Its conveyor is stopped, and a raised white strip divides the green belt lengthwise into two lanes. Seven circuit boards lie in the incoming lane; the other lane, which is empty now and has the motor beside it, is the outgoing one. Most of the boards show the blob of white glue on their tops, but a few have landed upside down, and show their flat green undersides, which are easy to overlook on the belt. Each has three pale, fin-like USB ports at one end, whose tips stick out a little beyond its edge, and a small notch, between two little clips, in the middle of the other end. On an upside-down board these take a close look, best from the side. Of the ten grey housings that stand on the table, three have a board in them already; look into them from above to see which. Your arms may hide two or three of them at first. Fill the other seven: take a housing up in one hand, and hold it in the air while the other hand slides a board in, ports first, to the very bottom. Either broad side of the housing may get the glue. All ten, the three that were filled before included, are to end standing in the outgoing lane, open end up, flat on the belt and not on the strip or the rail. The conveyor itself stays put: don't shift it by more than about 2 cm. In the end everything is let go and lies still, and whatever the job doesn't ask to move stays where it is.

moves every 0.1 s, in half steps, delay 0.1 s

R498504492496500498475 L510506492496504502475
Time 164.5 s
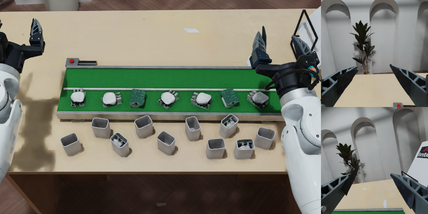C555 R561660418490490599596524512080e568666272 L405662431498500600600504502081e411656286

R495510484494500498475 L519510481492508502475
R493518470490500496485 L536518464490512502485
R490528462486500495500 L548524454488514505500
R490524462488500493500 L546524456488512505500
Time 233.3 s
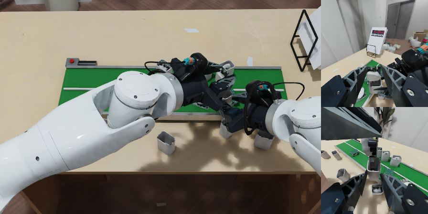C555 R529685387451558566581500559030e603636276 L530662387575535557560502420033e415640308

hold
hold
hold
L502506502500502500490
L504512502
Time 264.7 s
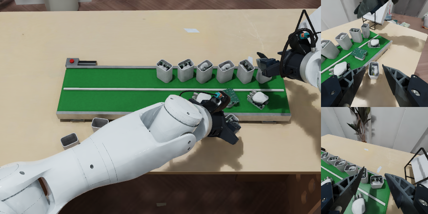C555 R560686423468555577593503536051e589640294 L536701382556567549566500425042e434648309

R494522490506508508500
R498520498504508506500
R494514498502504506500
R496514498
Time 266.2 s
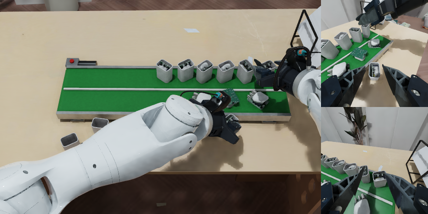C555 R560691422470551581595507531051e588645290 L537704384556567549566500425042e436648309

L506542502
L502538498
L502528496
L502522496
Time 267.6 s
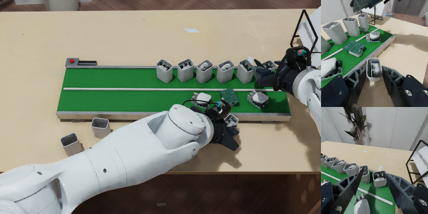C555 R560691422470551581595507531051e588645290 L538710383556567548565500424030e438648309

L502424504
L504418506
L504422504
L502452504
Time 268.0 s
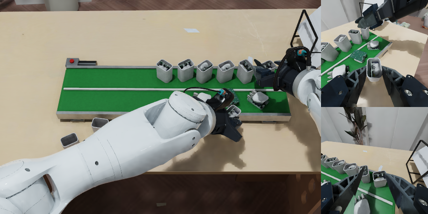C555 R560691422470551581595507531051e588645290 L538697383556568548566500425030e436647310

L502478504
L500496502
L500496500
L502496500
hold
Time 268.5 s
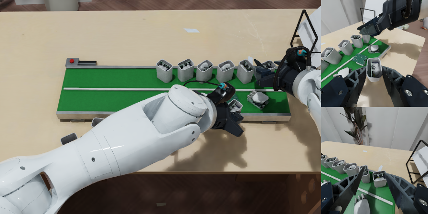C555 R560691422470551581595507531051e588646289 L538695384556567549565500424030e435646311

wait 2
R496498500504506506500 L500488502
R494496498508510510500 L500478502
R486498493515516517500 L481478515
R482496491519522521500 L463484528500498500490
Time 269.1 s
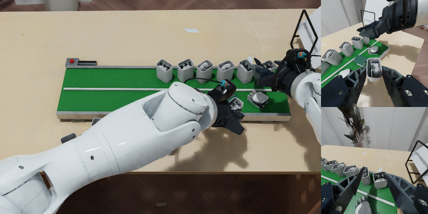C555 R559689422473543586596511525051e587649287 L537692384557567548565500424030e434645311

R479504485513520521500 L444490541500494502490
R479504487509516520500 L440490543
R486498491509516518500 L436494545
R484498491509518518500 L434492549500496500490
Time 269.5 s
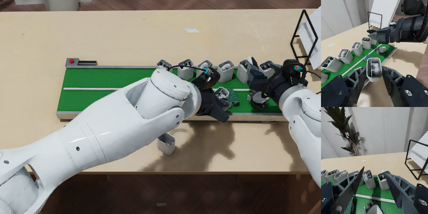C555 R557689420480532593597522513051e583655281 L527689392556567549567500425030e429642312

R482498491509518518500 L434492549500494500490
R482498491507518520500 L434492547502494500490
R484496491505518520500 L434492547e472470509
R484496493505518518500 L434492547500496502490e474468509
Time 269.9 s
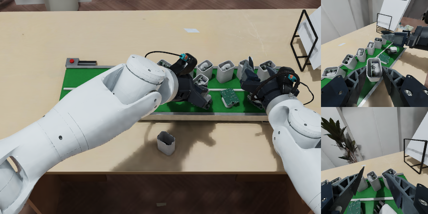C555 R554688419489525596594534502051e578660278 L515688401555566551569499427030e423638313

R484496493503518518500 L432492549500494504490
R484496493503518520500 L434492547
R484494493503518520500 L434494547
R484496491501520520500 L432494547500496500490
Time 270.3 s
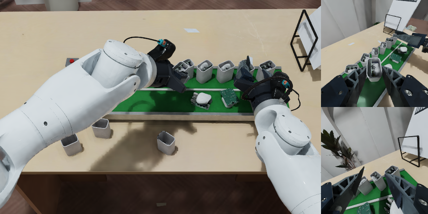C555 R552687418499521598589546491051e571664276 L503686410553567552570500429030e420633315

R484496493499520520500 L432494547500494500490
R482494493499518520500 L432494547
R484494493499516520500 L434494547500496502490
R482494491497520524500 L436512545500494502490
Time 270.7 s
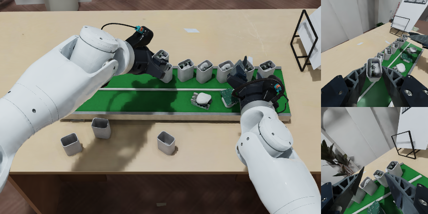C555 R549687416509523597580557479051e564666275 L491684419552566553572499430030e419629316

R482494491493524528500 L442532541500494502490
R482492495497514520500 L463530522
R484490495497514518500 L482538509500496500490
R490496492493518522500 L496544504
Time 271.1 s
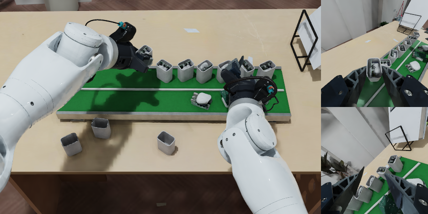C555 R547687414519528594567567467051e556668275 L483688425551566556574500433030e421629317

R482492495495514520500 L496548498498496502490
R486490497493512520500 L496538498
R488492497491514520500 L500534498
R486488497493512520500 L498534496
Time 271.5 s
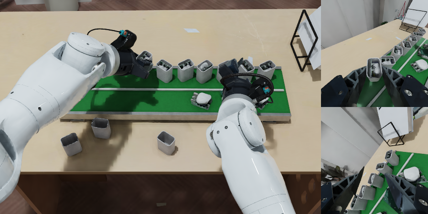C555 R544686413523537590553573456051e551668276 L483696425549566557575500434030e423631317

R490490498497506512500 L500522496
R496496500496506510500 L498516498
R498504500495508512500e474498507 L500516498
R496504500493510516500e470498509 L498522496
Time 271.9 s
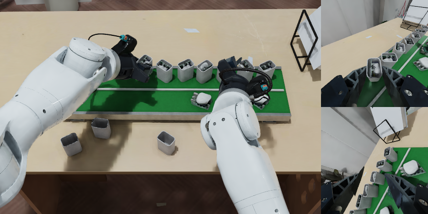C555 R543686413524542587543576451051e547668278 L483699425549566557575500434030e425632317

R498504500495508512500 L500518496
R498506502498504506500 L498518496
R500512500498502504500 L500518498
R500510500 L498516498
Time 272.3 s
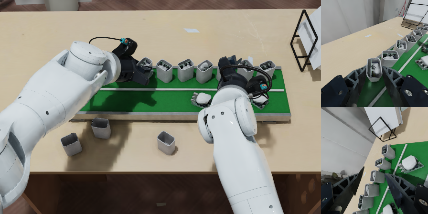C555 R543688412525546585537577448051e543668278 L483702425549566557575500434030e426632318

L500510498
L500506498
L500504496
L498504496
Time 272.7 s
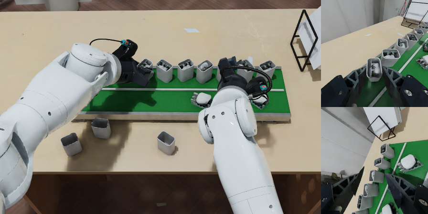C555 R543688412525546585537577448051e543668278 L483702425549566556575500434030e427633318

L498504498
L498504498
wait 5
R498502498494502506500 L498502500500500500514
R494502496491504512500 L498502500500500500510
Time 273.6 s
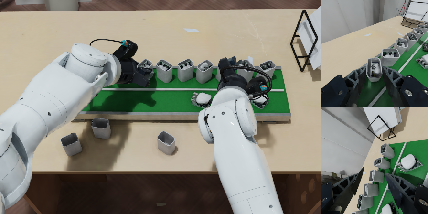C555 R543689412525548584535577446051e542667279 L483703425549566556575500434030e427633317

R488502495485508521500 L498488500500500500508
R482502493481510527500 L502466502
R480500493481510529500 L504438502
R480500493481510527500 L504420500
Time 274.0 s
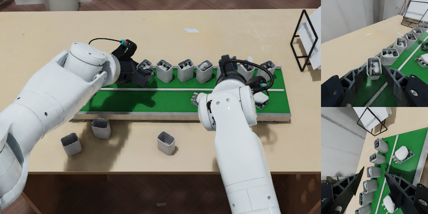C555 R540691410520562576518574435051e539666283 L482699423548568556575500434039e424632317

R486500497487506517500 L504438502
R486500497485504519500 L511464477502500498517
R484508491479506527500 L517482447500498500517
R484502495481506527500 L523494431500500498510
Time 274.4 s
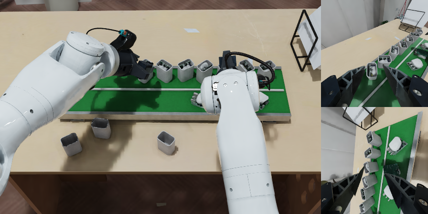C555 R537692409513574566503566425051e535663287 L483691419547567557576501435054e417631314

R484500495485504521500 L523504429
R488502495487504519500 L520512427
R492502496491502512500 L514506453
R494502496491502512500e511490517 L516506453498500500500
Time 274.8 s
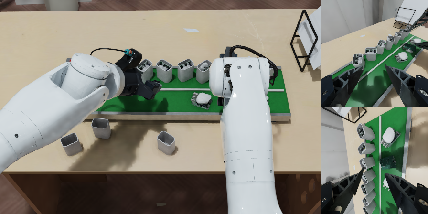C555 R534693408504581559492559420051e533660292 L487694406548567556575500434055e409635307

R488504495487502517500e511488519 L515506445
R494504494485504517500 L525512429
R498500498491504510500 L514508455e489522473
R492500496491502514500 L514506455e491522472
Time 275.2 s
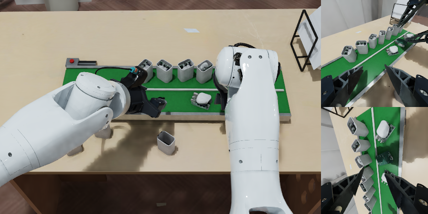C555 R532693407496585552485551415051e534657296 L489696395547568556576501435055e405638302

R486504493485502521500 L517506445
R490504492485502519500 L521512435498500498500
R486502495483504521500 L517510441
R484506493481504523500e517478527 L516506449500498500500
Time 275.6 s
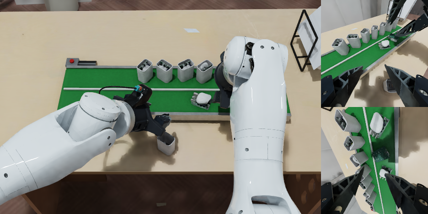C555 R529695405484589542477538411051e535654299 L492699384547568556576500435055e403642297

R490502494485504517500e519484523 L512504461
R500504494485504513500 L513502469
R492504492483506517500 L509502474
R492504494483506517500 L509502476
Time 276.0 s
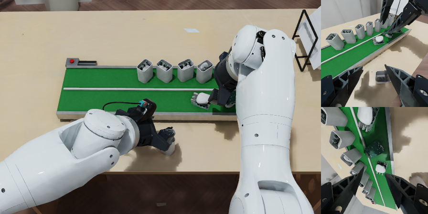C555 R526696403473591532469524408051e537651304 L494700377546569556577501436055e402644294

R498500498490502508500 L505500486
R498500496488504505500 L506498490498498500500
R496502494482506505500 L506498490
R494504494480508505500 L509498488
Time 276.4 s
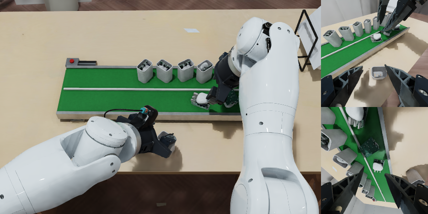C555 R524697402469592524465513407051e538646308 L494701373545570556577501437055e402644292

R498500496484506503500 L508498490
R498500496486504501500e525474521 L506498490
R506502496484504497500 L506498490
R504502498488504499500 L504498494
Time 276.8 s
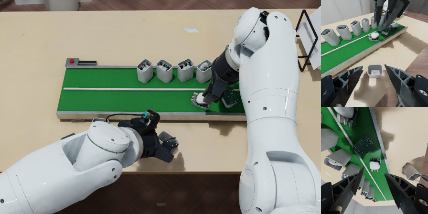C555 R522697401467593515461501408051e541642312 L495702371545570556577500437055e402645291

R510500502 L504496498
R506500502 L502496502
R504500500 L502496502
R504500500 L502496502
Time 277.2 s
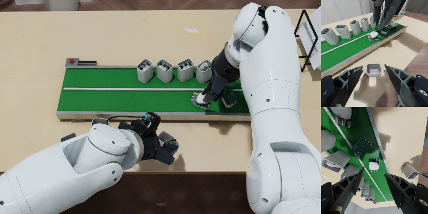C555 R523697401468594513460499408051e543639314 L496702370545570556577500437055e401645291

R504500500 L502496502
L500496502
L500496502
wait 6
R500508500 L502508504
R500518500500498498500 L504516506500498500500
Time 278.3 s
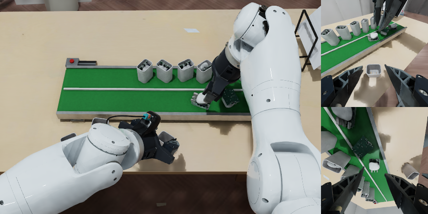C555 R523697401468594513460500408051e543639313 L496701371546569556577500437055e402645291

R500534498 L506532506
R498542498500496500500 L506544504498498502500
R498540498 L504546500
R498534498 L504538498
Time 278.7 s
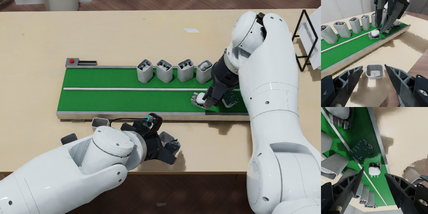C555 R523704401469594513462500407051e543639313 L497708373544569557578501438055e404647292

R498522500 L502530496
R498516500 L500524496
R498510500 L500516496
R498506500 L500510496
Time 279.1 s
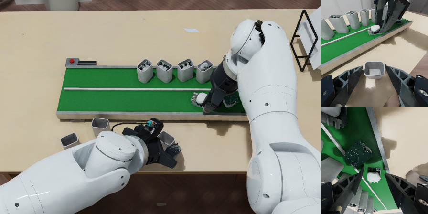C555 R523708401469594513462500407051e543639314 L497711373544569557578501438055e405648292

R498502502500500500460 L502506496500500500460
R498502500500500500460 L502506496500500500460
R498500502502500502462 L502506496498500500460
R498498502502500502467 L500506498498500500460
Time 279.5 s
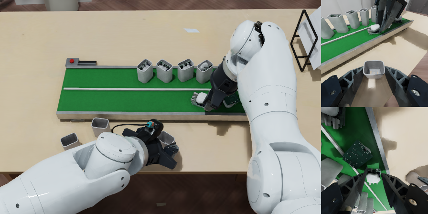C555 R523708401469594513462500408034e543639314 L497712372544569557578501438042e405648292

R498500500500500500467 L500504498500500500460
R500500502500500500467 L500504498
R500486500 L500492496
R498472500 L500478496
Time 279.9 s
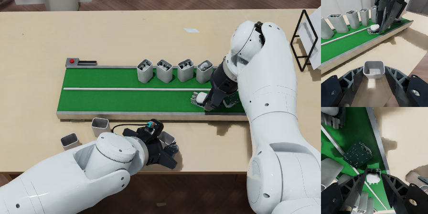C555 R523708401468594513462500408034e543639313 L497712372544569557578500438042e405648292

R500448502 L500448500
R500432500e514498501 L500426504
R500452504e514498501 L500444508
R508484504 L500476506
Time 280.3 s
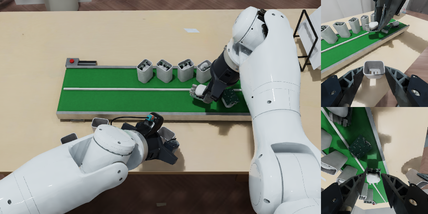C555 R522697401468594513462500407034e544639313 L497702372545570556578500438042e404647292

R504500500 L498496502
L500496502
L500496502
hold
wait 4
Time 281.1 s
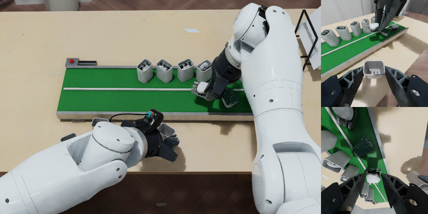C555 R523697401468594513462500408034e545639314 L497701372544569557578500438042e403646292

R500500500514458493490
R500500500527418489490 L498498502500502500490
R504502500531404486490 L498496504500506500490
R504502500533404486490 L496496504500510500490
R504502502533406486490 L492498506498514500490
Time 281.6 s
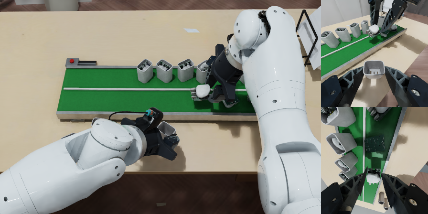C555 R522697401468594512527522406034e547639313 L497700372547569555576500435042e402644293

R504500502533406486490 L490498508498516502490
R500498500528444491490 L489494513500514502490
R496494500522480497490e535532474 L491492512500516502490
R486490495526488501490e544548458 L489492515500516500490
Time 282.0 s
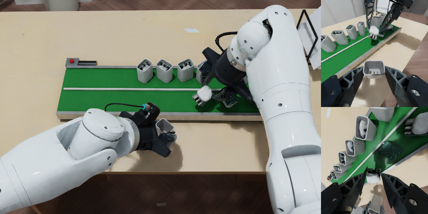C555 R521696402466593518564536432034e552643310 L496699374553569548568500426042e400640295

R492488492534486496490 L487492515502516500490
R483486489536484500490 L487492515500516502490
R479486485536484500490 L489492513500516502490
R479484487536484500490e547534448 L489490515500514502490
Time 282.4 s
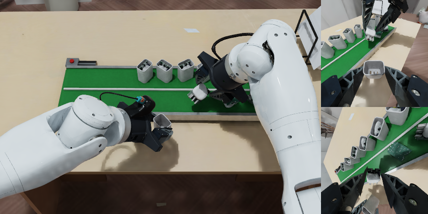C555 R519692401465586537570550449034e560652301 L495696376559569542558500419042e399636298

R475482487536482500490e550526452 L489492513500514500490
R483484487534480498490 L491490514500516500490
R479484485532478498490 L489492515500516502490
R479484485532478498490 L489492517500516502490
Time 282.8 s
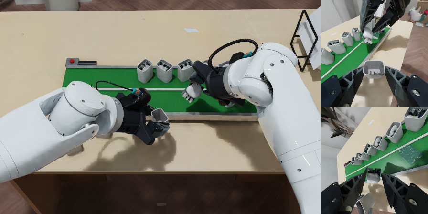C555 R514687400458575552575561473034e568657292 L493694378563569535548500412042e399632300

R477482485532478500490 L491492514500516500490
R477482485532478498490e549496470 L491492514500516500490
R479482485532476498490e551488477 L493492512500516500490
R481482487530474497490 L493490512500516500490
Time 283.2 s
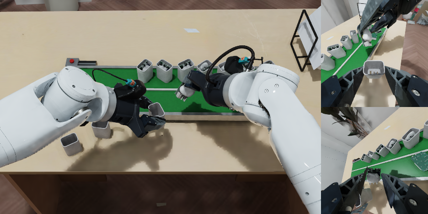C555 R509682398449561561577564501034e575657286 L491692381567569527537500407042e400629304

R481484489528476497490 L491490512500516502490
R477480487530474497490 L491492514500516502490
R479480487530474499490 L493492514500516500490
R479480489528474497490 L493492514500516500490
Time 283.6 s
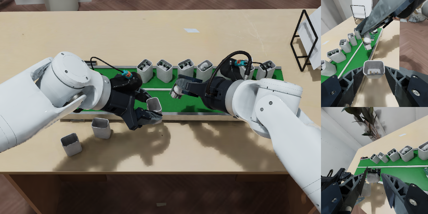C555 R504677396438548563575559529034e582654284 L490690383570569519526500403042e402626307

R482482491526472497490 L491490512500516500490
R482478491526472497490 L493492512500516502490
R484480493526472495490 L493494512500514502490
R480478491526470495490 L494492510500516500490
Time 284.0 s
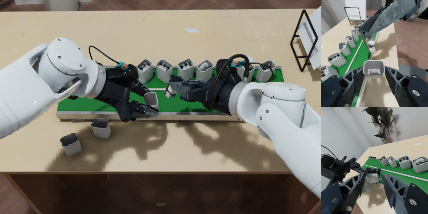C555 R500673393427537557568550554034e586650285 L489688385571569511515500401042e405624311

R482478493524470495490 L492494510500516500490
R482478495524470495490 L494496510500516502490
R482476495524470493490 L494496508500516502490
R482476493524470493490 L496496508500516500490
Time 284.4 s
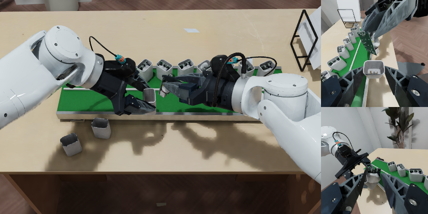C555 R495669391417532546555536575034e587646291 L488686386572569502502501400042e410622315

R480474495524468493490 L494496508500516500490
R480478495522468493490 L496498506498512500490
R476474495520468493490 L496498506500510502490
R474480495520468491490 L498500502500508502490
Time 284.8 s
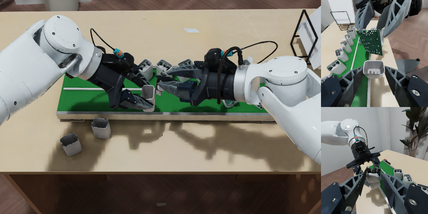C555 R491665389409530530537521590034e585640298 L487685388572569495493501400042e415621318

R474484499520468491490 L498500502
R482490501512480493490
R484494505508486496490
R482498501510482496490
